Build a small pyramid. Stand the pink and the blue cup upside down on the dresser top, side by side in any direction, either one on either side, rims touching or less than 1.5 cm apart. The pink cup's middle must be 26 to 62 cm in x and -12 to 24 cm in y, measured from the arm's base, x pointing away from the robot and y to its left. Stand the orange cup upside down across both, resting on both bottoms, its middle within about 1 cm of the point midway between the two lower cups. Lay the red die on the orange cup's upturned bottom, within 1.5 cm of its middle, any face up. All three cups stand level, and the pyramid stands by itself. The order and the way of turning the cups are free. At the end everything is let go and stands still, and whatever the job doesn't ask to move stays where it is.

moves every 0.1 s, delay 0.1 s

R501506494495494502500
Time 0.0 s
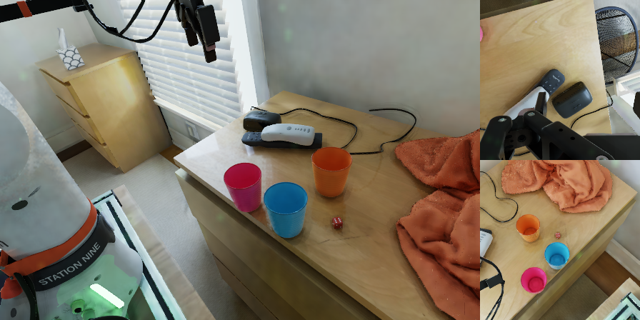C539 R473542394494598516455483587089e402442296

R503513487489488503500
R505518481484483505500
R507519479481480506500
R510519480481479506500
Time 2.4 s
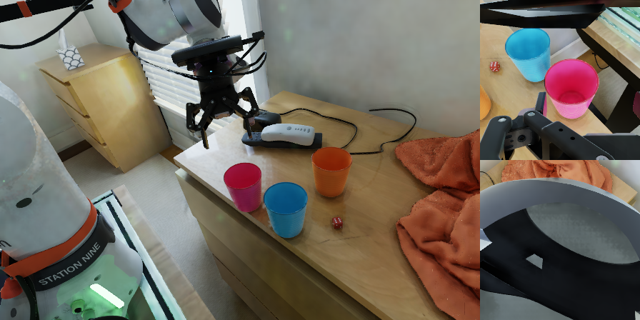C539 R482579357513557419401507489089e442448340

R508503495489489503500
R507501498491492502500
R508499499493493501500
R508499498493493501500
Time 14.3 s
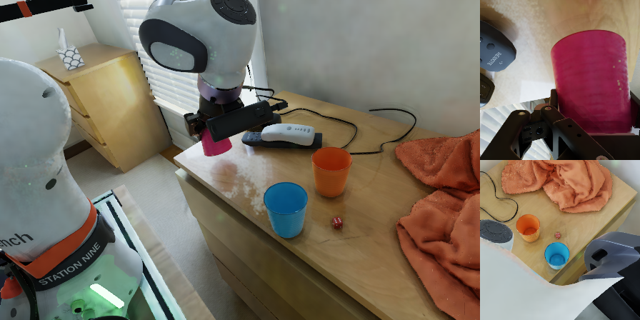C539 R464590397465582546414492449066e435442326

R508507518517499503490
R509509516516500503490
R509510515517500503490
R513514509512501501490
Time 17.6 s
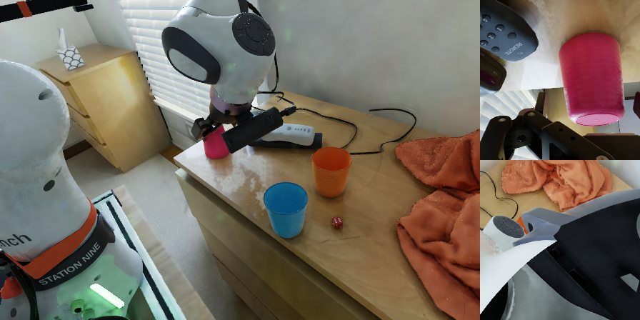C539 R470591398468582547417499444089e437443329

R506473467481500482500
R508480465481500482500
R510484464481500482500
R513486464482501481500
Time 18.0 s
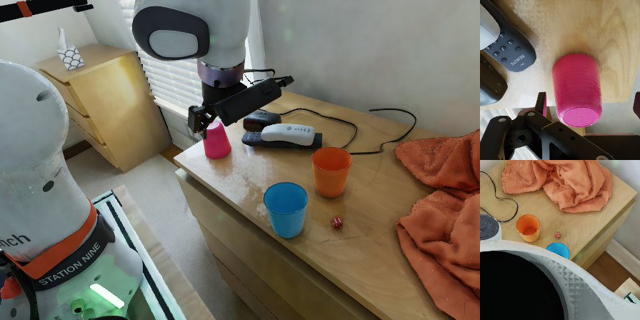C539 R473586388481595526420500440089e430440316

R515488464482501480500
R516488465482501480500
R516489465482500480500
R516489466482500480500
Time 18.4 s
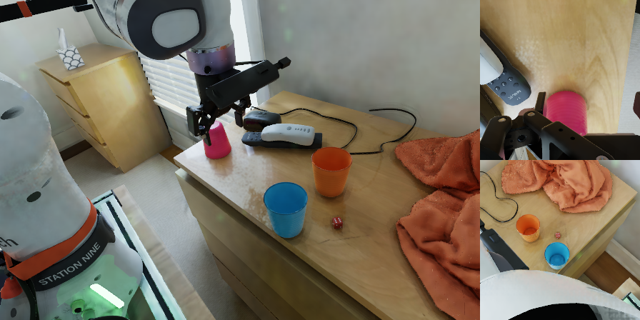C539 R478585377498600506422502438089e424439312

R515489465482500480500
R515489464481500480500
R516488463480500480500
R518487463480500479500
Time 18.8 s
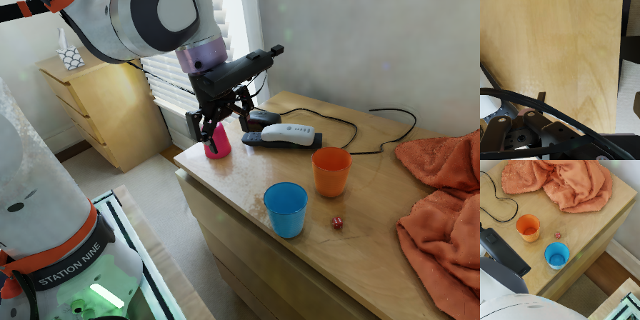C539 R483584367515598486424502435089e418439313

R519487464480499479500
R520487464480499478500
R520487465481499478500
R521487467481498478500
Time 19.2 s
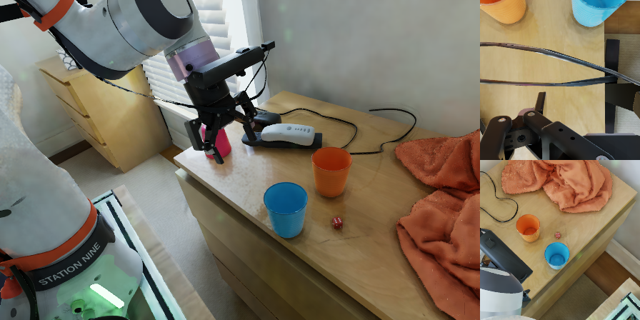C539 R487583355532588466426501433089e415439315

R522487468481498478500
R521490469481498478500
R521493471481498478500
R515496483488498484500
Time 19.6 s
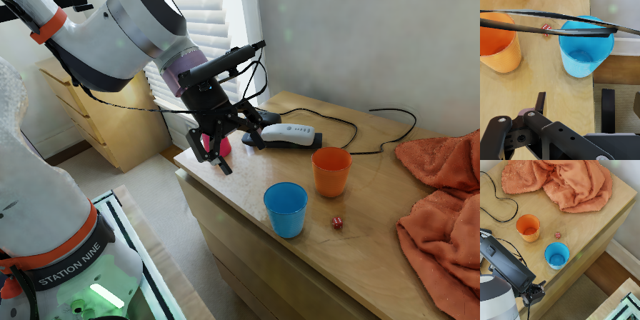C539 R493580343549571449428500431089e416440319

R515499488490498486500
R516500491491498487500
R517499491491498486500
R513501496494498489500
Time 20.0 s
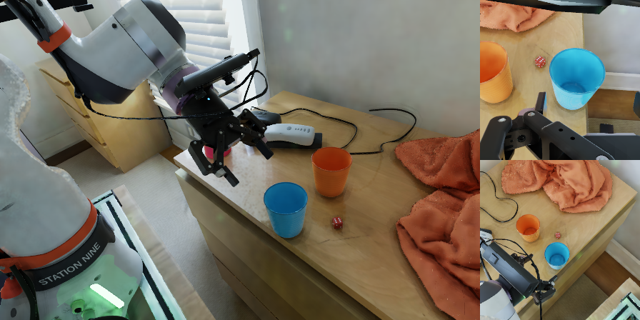C539 R496580337557558441429498429089e422440323

R511505500496498491500
R510505502497498492500
R510506503498498492500
R510506503499498492500
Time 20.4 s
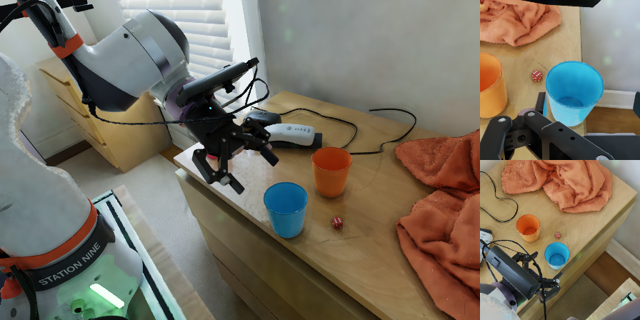C539 R498581334560551438430497429089e429441326

R510507503499498492500
R510506503499498493500
R509506504499498493500
R508504506501499494500
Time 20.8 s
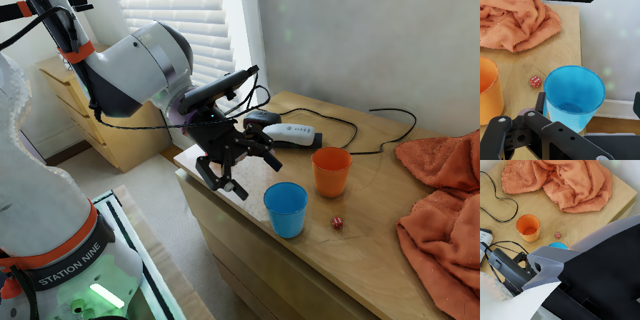C539 R499583332562546437430496429089e436442329

R507503508502499495500
R506501509503499495500
R506499508503498495500
R506499508503498495500
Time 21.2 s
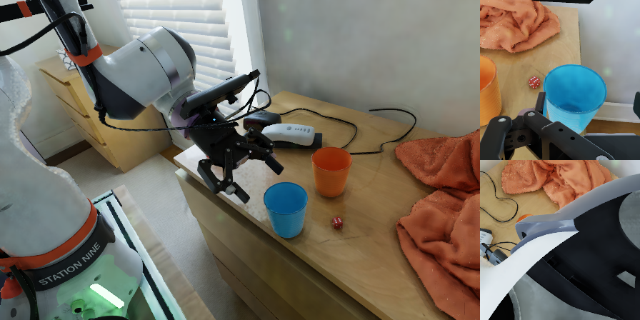C539 R499584332562545436430496429089e439443330

R506498508503498495500
R504499507503498496500
R503499505502499498500
R501500502
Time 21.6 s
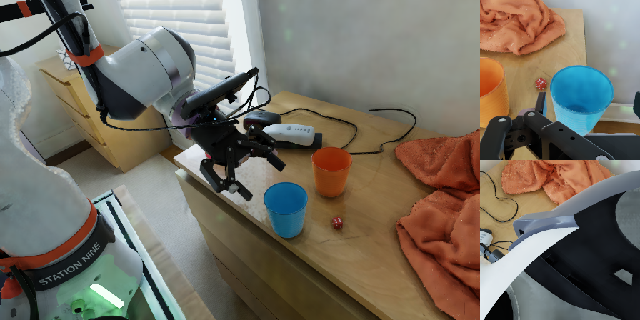C539 R501583334565544438431500428089e439443330

hold
hold
hold
R504514496
R507528493
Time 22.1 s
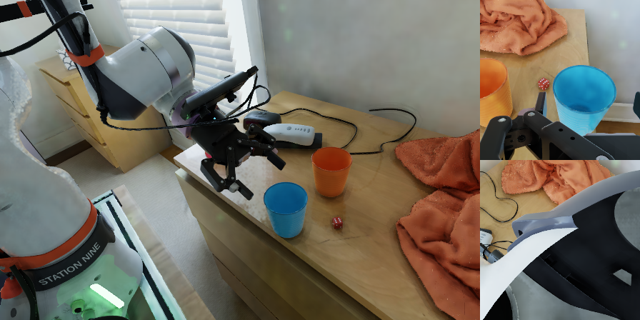C539 R501583334565544439431501427089e442444331

R507532491
R510537487
R513537485
R515530485
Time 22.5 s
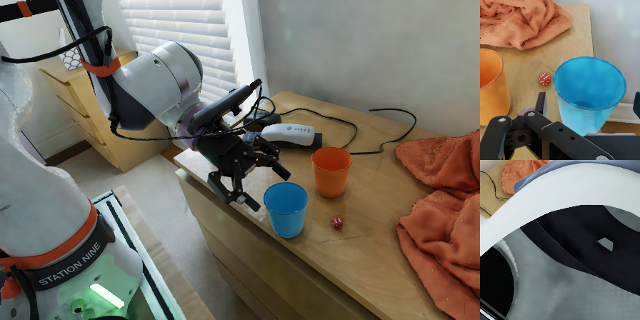C539 R504591332566544440432502427089e451448333

R514523485
R509514489499502501460
R505508493499501500460
R502503496499501500460
